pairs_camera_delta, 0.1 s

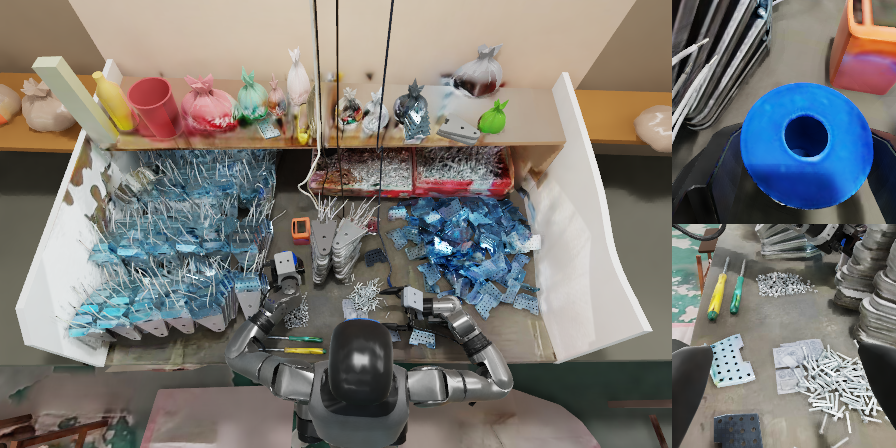R 123 222 1060, -95 9 31, 8 -87 48, 81. L -147 111 1201, -18 -49 85, 98 -19 10, 61. Camera 1157, 0 -47 -88

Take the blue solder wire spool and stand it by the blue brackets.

R: position x=+0 y=+0 z=+0 grip=+1 | L: position x=-1 y=-2 z=-1 rotation rx=+0.6 ry=-0.3 rz=+0.2 grip=-41
